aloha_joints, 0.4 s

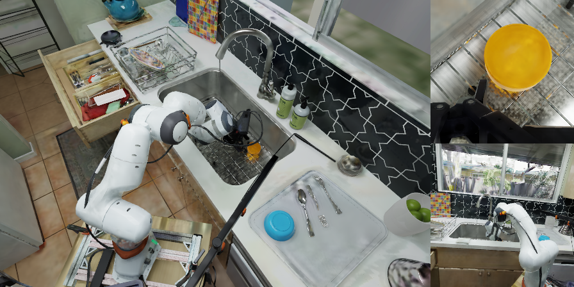R joints -13 50 -18 -96 -41 152 -75, 593 -409 73, -3 -59 -81, -100 4 0, 85. Camera -243 -364 1238, 58 9 -81, 16 -99 0
[-0.224, 0.876, -0.310, -1.681, -0.721, 2.656, -1.314, 0.96]

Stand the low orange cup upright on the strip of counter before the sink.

[-0.278, 0.998, -0.290, -1.545, -0.713, 2.655, -1.337, 0.95]
